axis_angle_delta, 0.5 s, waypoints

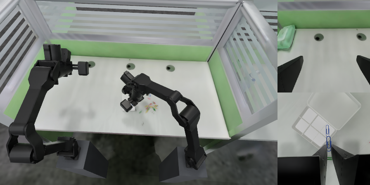R 288 7 65, 10 10 -99, 74 -68 0, 5. L 357 316 281, 78 2 -63, 2 -100 -1, 86. Camera -143 -21 845, 54 1 -84, 6 -100 3

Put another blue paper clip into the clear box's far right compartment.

right position: 0.6 0.5 -0.5; rotation: 0.33 -0.17 -0.93 0.5; gripper: 0.3
left position: 0.0 0.0 0.0
